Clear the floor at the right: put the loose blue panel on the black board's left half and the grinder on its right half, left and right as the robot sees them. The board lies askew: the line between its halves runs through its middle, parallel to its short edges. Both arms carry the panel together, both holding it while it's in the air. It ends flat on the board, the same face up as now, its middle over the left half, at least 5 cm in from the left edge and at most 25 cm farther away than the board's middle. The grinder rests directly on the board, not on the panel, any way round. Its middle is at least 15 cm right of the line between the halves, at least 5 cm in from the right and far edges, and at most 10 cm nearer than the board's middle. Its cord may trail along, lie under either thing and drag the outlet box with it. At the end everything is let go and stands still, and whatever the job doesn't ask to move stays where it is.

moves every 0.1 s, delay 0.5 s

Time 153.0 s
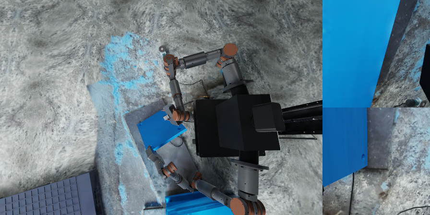C578 R507757289459590517452463579072e514701349 L479784223468584544438447557056e553771159

L505510490501496502500
L505510490501496502500
L505510490500495502500
L504507494500496501500e515507503
L504508495501497501504e516507503
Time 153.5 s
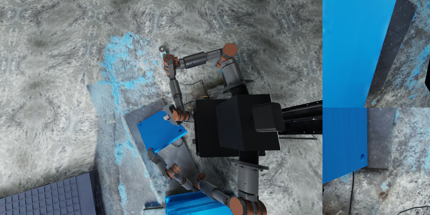C578 R507757289459590517452463579072e514701349 L481789218460582542436443551062e562777156

L504509493501496502500
L505511490501495502500
L505510491501495502500
L505511491501495502500
L505511492501496502500
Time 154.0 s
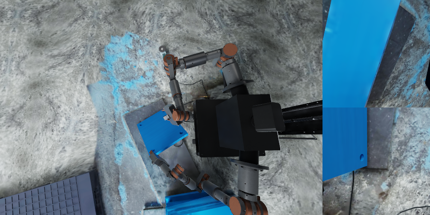C578 R507757289459590517452463579072e514701349 L483793213454579540436439547065e571781155

L504508494501497501500
L504508494501497501500
L504510493501496501500
L505512492501495502500
L505511492501495502500
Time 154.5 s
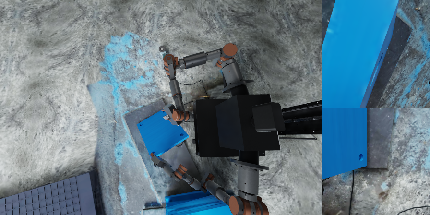C578 R507757289459590517452463579072e514701349 L485798208447577536436436541067e582785153

L506512492501496501500
L505510493501496501500
L504510493501496501500
L503506497
L503506497501498501500
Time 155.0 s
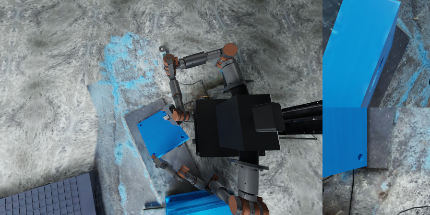C578 R507757289459590517452463579072e514701349 L487803204441574533436433537067e591787153

L502506496501497501500
L503507495501497500500
L503506496501497501500
L503506497
L503506498501498501500
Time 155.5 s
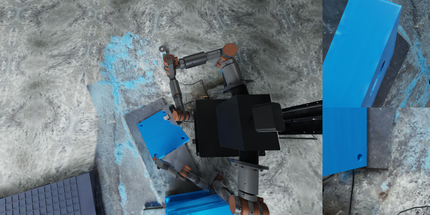C578 R507757289459590517452463579072e514701349 L488806202438572531436430533067e598788152

L502505497
L502505497501498500500
L500500500500500500500
L500500500500500500500
L499497502
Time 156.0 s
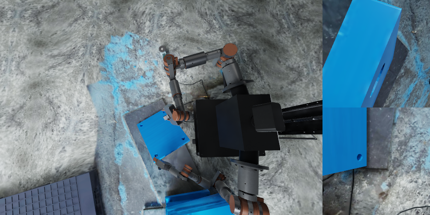C578 R507757289459590517452463579072e514701349 L489809199434570529437428530067e604788153

hold
hold
hold
R499503499e500502501
R497511496498500497500e499507505
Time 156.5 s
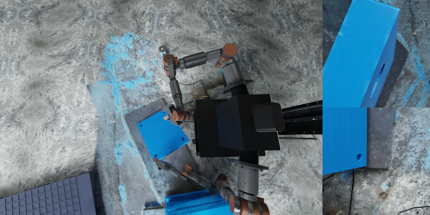C578 R507757289459590517452463579072e514702350 L489810199434569529438428530067e605788153

R494521492495499494500e498513510
R490531491493499492500e498519515
R487539490491499491500e499524518
R484545489490499491500e500529521
R480550491489500491500e502532523
R478554494488500492500e504533526
R475557500488501494500e506534528
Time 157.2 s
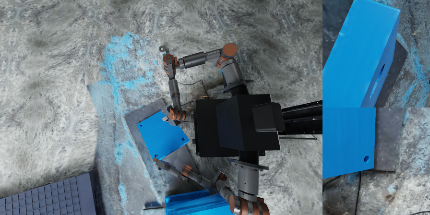C578 R505765286466593510448472581072e514707354 L489810199434569528437428530067e606788153

R472559506488502495500e509535529
R471560513489502497500e511534530
R471559520491503500500e513531529
R473558526492504501500e514529528
R475554531494503502500e515526527
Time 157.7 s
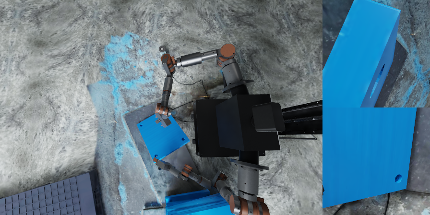C578 R493792280480597487444500583072e516722367 L489810199434569528437428530067e606788153

R478548533496503503500e515522524
R483542532496503504500e514518522
R488534530498502504500e512514519
R491524524499502502500e509510512
R495514514e505506507
